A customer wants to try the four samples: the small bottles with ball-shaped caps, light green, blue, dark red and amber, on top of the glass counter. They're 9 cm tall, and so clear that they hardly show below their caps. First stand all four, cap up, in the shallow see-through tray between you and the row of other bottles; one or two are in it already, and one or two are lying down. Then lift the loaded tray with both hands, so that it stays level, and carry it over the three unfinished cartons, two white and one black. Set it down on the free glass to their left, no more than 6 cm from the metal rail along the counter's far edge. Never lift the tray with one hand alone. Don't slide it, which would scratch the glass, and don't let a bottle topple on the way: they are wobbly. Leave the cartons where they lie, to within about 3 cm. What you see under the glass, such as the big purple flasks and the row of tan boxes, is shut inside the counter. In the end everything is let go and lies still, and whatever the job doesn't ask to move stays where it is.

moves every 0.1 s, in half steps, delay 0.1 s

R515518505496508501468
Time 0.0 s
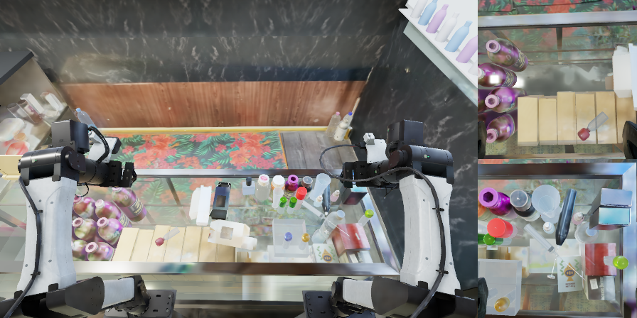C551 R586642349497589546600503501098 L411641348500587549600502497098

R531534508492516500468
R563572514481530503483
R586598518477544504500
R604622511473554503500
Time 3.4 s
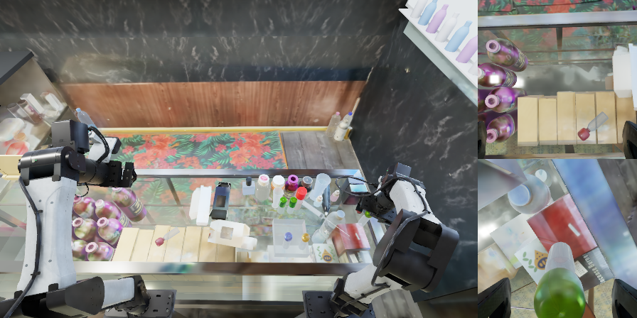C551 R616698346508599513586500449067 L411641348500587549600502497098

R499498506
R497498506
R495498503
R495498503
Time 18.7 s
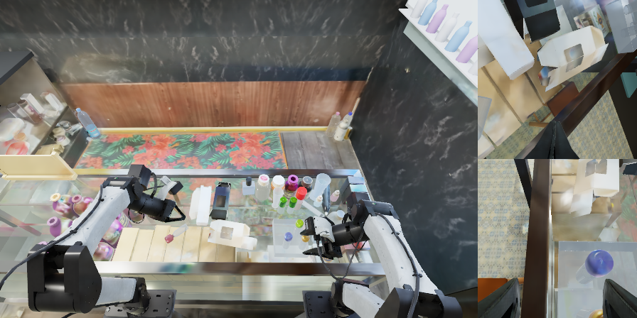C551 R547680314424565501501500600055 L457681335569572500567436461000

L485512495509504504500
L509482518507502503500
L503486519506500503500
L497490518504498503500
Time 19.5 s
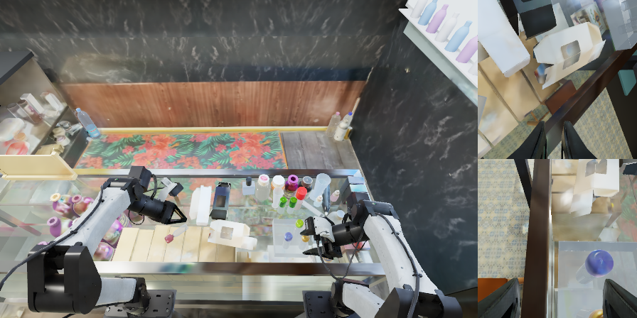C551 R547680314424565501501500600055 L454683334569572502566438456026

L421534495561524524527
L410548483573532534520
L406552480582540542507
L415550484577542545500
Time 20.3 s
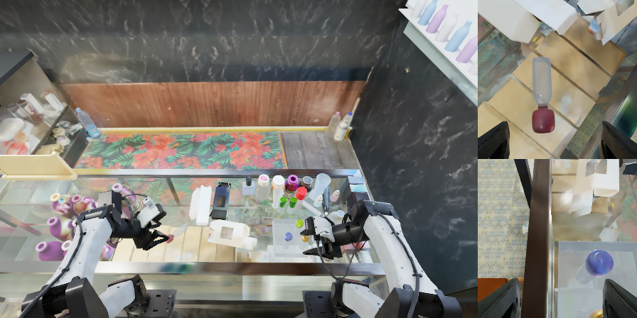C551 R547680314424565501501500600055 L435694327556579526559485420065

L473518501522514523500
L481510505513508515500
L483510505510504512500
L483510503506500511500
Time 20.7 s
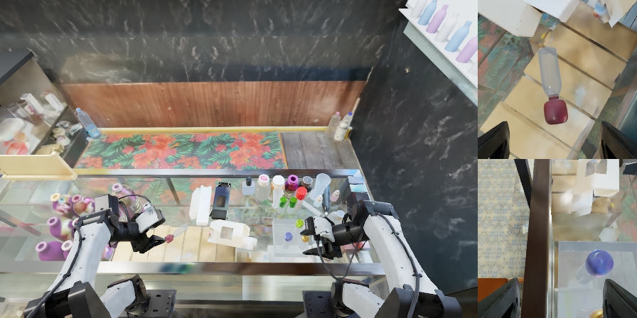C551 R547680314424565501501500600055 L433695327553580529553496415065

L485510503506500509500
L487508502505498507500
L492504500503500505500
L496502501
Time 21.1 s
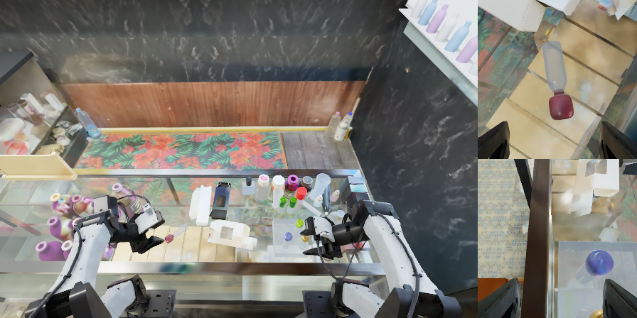C551 R547680314424565501501500600055 L431696327550581531553500415065

hold
hold
hold
hold
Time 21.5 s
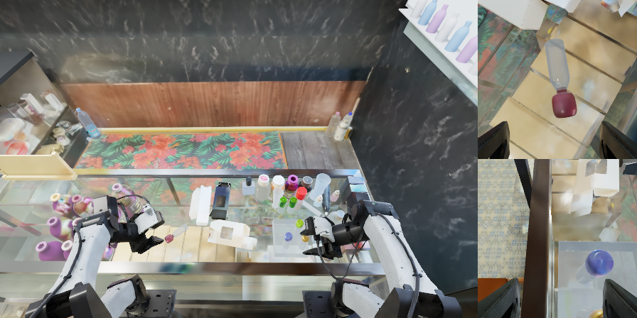C551 R547680314424565501501500600055 L430697328549581532552501415065

L507516503
L513532508498498500500
L518544514
L521546520498496498500
L518548526
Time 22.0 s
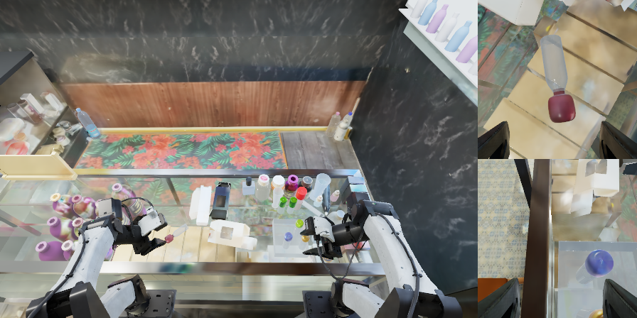C551 R547680314424565501501500600055 L432701328549581531552501415065

L517548528
L515544527
L515540527
L510524522
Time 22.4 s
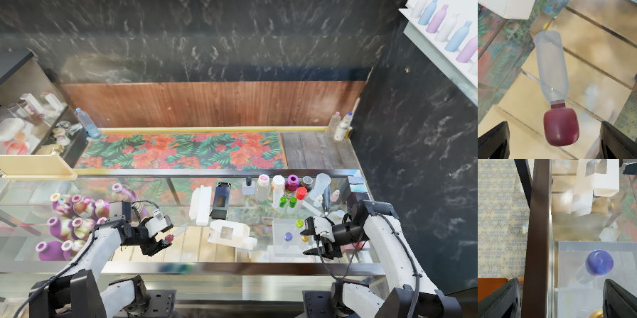C551 R547680314424565501501500600055 L435709329549581531553500415065

L505512517
L504502513
L505502507
L506504503
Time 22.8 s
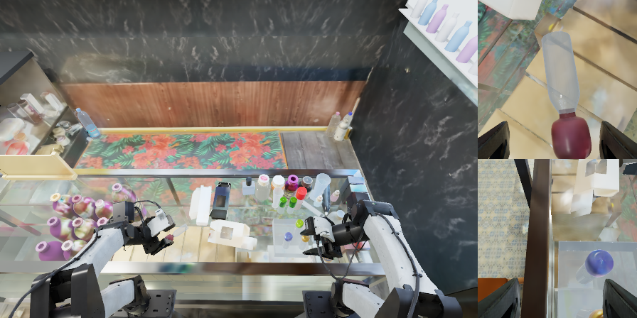C551 R547680314424565501501500600055 L435711331549581533554502416065

L506504501
L506504501
L504504501
hold
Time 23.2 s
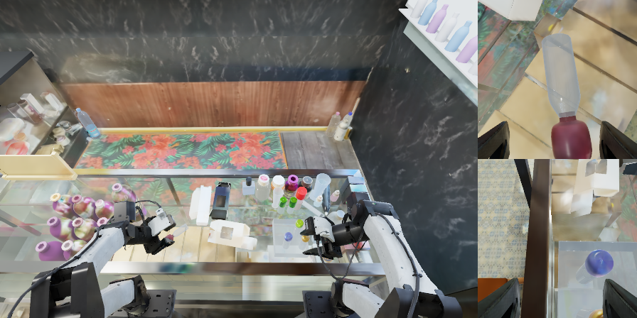C551 R547680314424565501501500600055 L435711332549581532554501416065

hold
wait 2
L502502488
L504506476
L504506476
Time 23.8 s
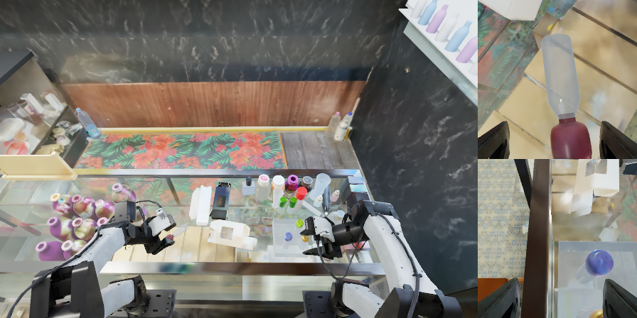C551 R547680314424565501501500600055 L436712331549581532554500416065

L503498486
L501494496
L500494498
L500494498
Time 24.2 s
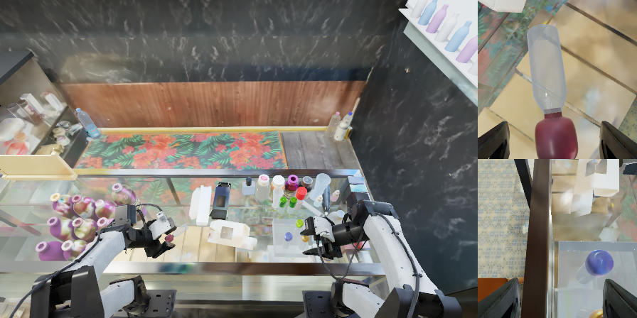C551 R547680314424565501501500600055 L436713329549581531554500416065

L500494498
L500496498
L501498496
L501500496
hold
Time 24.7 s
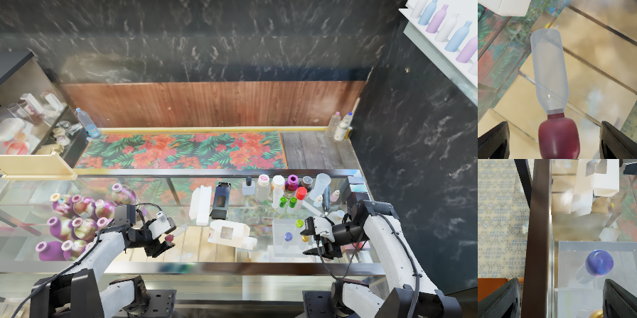C551 R547680314424565501501500600055 L436712330549581533554502416065

hold
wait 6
L501504494500500500460
L502508490500500500460
L501508492500500500460
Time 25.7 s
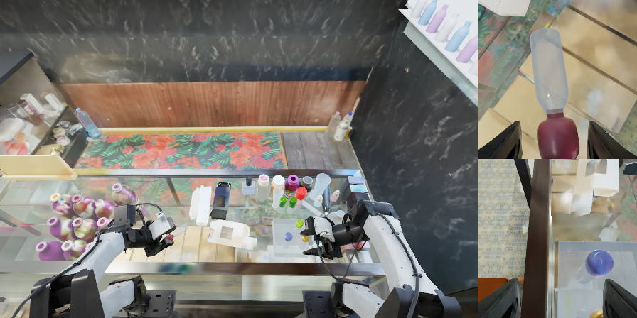C551 R547680314424565501501500600055 L436712329549581533554501416038

L501506496500500500473
L500506498500500502474
L500506498500500500474
L500506498500500500474
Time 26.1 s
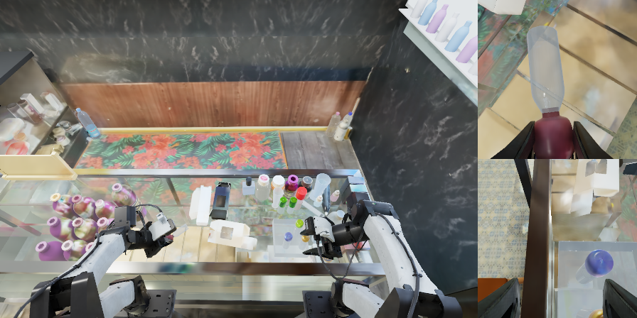C551 R547680314424565501501500600055 L436713329549581533554502416027

L500506500
L500482500
L500458498
L512420510491492494490
L525382527486486487490
L562368550467470471490
L590378554447456459490
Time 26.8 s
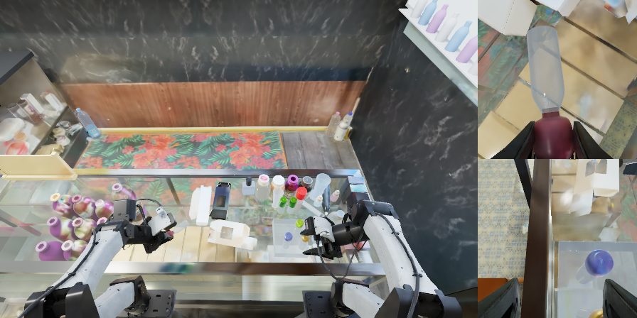C551 R547680314424565501501500600055 L439702331550581531556498417027

L621398549422444451490
L637408550408434448490
L652404547399430452490
L661398545396428458490
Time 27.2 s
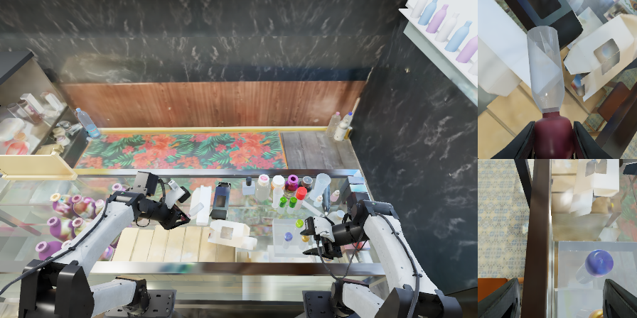C551 R547680314424565501501500600055 L457688339559580516568463436027

L666398535390430467490
L669402522387432475490
L668412505383436486490
L667420491379438493490
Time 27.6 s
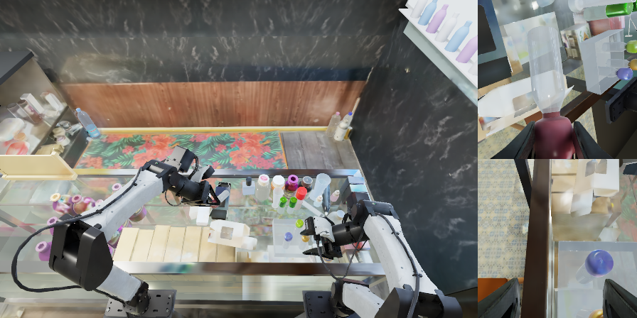C551 R547680314424565501501500600055 L484675345566575497573434484027

L666432472377440505490
L666442460375442513490
L663464445380448522490
L661482437383452529490
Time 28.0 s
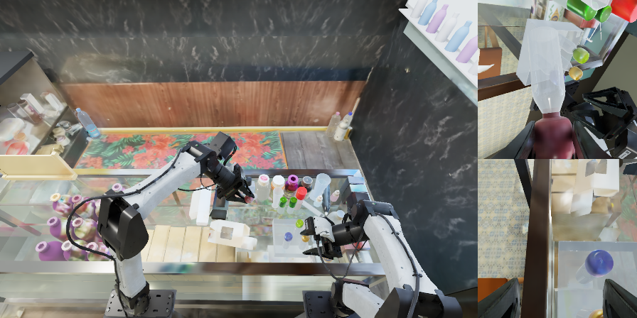C551 R547680314424565501501500600055 L512667343568569476573442537027

L637510440403460530490
L617528451419468528490
L575538467441476521490
L550540483459482513490
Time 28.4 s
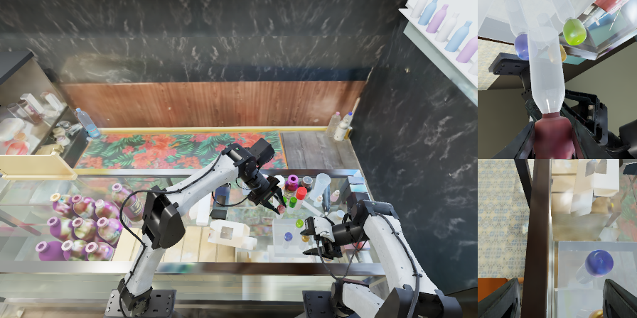C551 R547680314424565501501500600055 L535670335563565459570474566027

L527522495475488505490
L518506499484492499490
L518502501491496496490
L518502501493500495490
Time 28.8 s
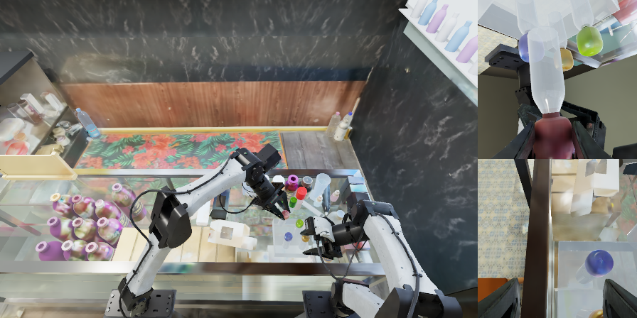C551 R547680314424565501501500600055 L537674333562565456566487574027

L518502501493500493490
L518502501493502493490
L516500501495502493490
L512500502497502493490
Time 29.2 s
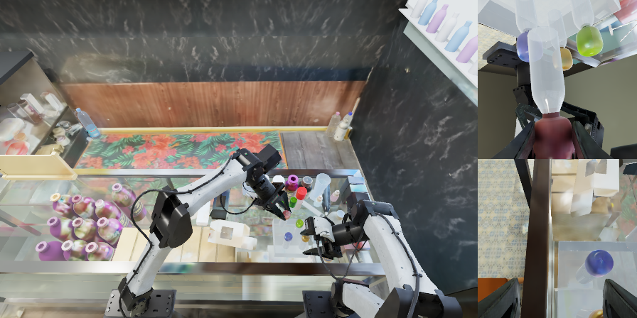C551 R547680314424565501501500600055 L538675333562564454566489574027

L508490501
L506486503
L504488503
L502490502
